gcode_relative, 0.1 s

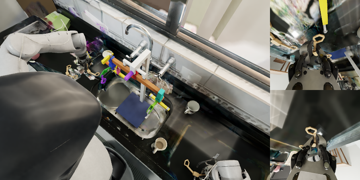R 340 -476 37, -3 0 -100, -74 -67 3, 7. L 436 489 37, -2 0 -100, 78 -62 -2, 7. Camera 149 -174 931, 35 28 -89, 62 -78 0

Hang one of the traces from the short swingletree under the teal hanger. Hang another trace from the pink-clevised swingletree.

T1 G91 G1 X1.2 Y0.4 Z1.8 A0.0 B-0.2 C0.0 S0.0
T2 G91 G1 X1.0 Y-0.3 Z2.0 A-0.1 B-0.1 C0.0 S0.0
